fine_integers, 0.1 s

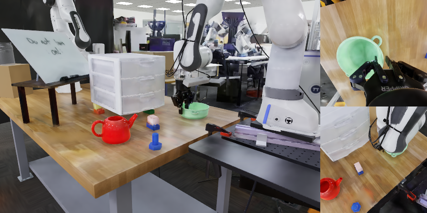R 421 51 40, -1 -6 -100, 14 99 -6, 35. Camera -297 891 367, 70 -66 -27, -69 -73 0
42123,5070,3962,-2157,-31275,935,3522

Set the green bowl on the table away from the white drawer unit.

42126,5090,3988,-2176,-31280,935,3211
